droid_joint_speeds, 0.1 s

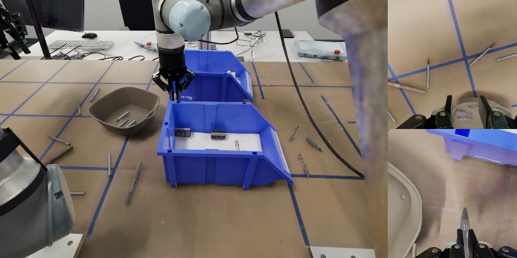R joints 120 -56 82 -116 -90 21, 542 82 103, 0 0 -100, 16 -99 0, 9. L joints -55 -100 -92 -86 79 -39, 530 522 254, 0 -23 -97, 97 -26 6, 34. Camera -68 -18 508, 74 5 -67, 5 -100 -2

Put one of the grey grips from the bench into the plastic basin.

[0.25, 0.14, -0.27, 0.13, -0.01, 0.52, 1.00, 0.00, 0.00, 0.00, 0.00, 0.00, 0.00, 0.62]
